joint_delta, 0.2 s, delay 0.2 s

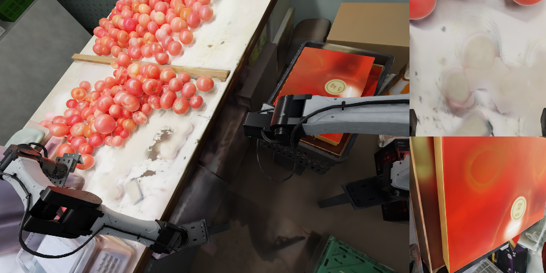R joints 57 97 79 -77 40 12, 246 -162 161, 50 -40 -77, 55 -53 64, 97. L joints 45 117 118 -75 -7 -24, 301 681 185, 10 28 -96, 94 -34 0, 98. Camera -7 7 728, 45 19 -87, -20 -93 -31

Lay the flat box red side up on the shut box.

R500490515471480525501 L500500500500500500501
